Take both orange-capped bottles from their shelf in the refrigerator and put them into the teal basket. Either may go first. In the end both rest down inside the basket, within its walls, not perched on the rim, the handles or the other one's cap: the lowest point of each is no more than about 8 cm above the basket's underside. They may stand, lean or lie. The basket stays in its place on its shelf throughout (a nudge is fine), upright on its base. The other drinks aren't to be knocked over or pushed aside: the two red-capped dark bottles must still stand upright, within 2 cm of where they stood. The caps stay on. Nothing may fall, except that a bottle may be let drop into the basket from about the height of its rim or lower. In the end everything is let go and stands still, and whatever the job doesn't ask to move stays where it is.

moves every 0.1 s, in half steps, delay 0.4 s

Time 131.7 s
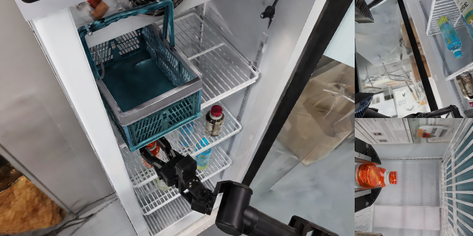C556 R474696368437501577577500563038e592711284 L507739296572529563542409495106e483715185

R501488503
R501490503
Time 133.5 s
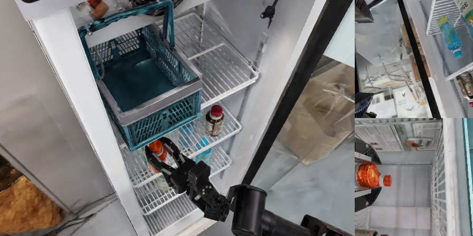C556 R480687358433500574574500567038e602709283 L507739296572529563542409495106e483715185

R537412438502486501490
R529402454502488501490
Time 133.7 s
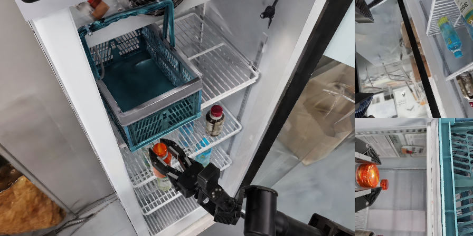C556 R484680352429501571571500571038e607707283 L507739296572529563542409495106e483715185

R520394468504490502490
R511378487505494503490
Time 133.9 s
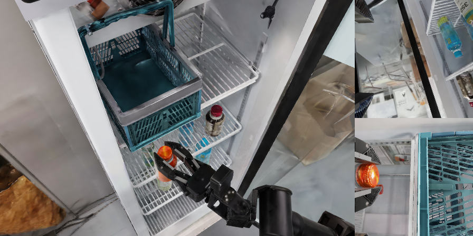C556 R488673345425501566566501575038e611706284 L507739296572529563542409495106e483715185

R500378496504494502490
R497372505505496503490
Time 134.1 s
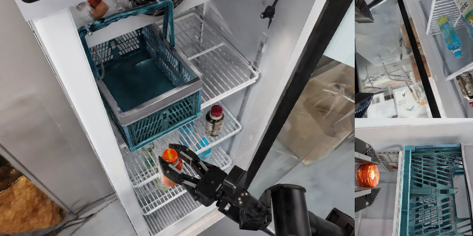C556 R490665338421502562562501579038e612704286 L507739296572529563542409495106e483715185

R497378510505496503490
R497424510
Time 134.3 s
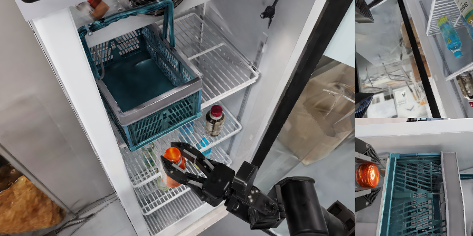C556 R492655335419502558558501581038e606704292 L507739296572529563542409495106e483715185

R499474511
R498504504
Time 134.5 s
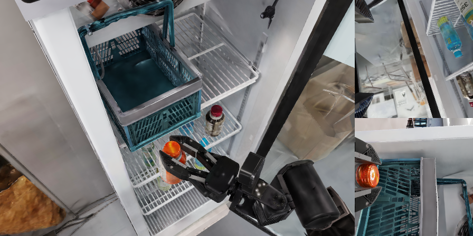C556 R491643333417502556556501583038e596700302 L507739296572529563542409495106e483715185

R499504502
R501504503
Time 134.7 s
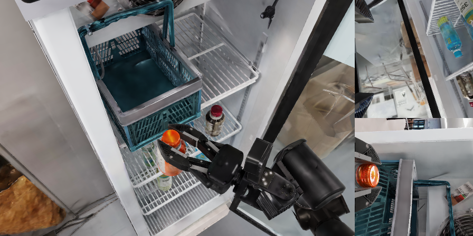C556 R491632334416500555555500584037e589694311 L507739296572529563542409495106e483715185

R499502502
hold
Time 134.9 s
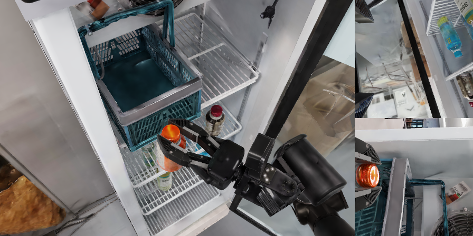C556 R491630334416499555555499584037e588692313 L507739296572529563542409495106e483715185

hold
hold
hold
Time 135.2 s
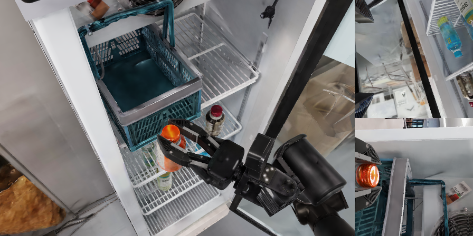C556 R491631334416500555555499584037e588692313 L507739296572529563542409495106e483715185

R502452501
R501404503498502499490
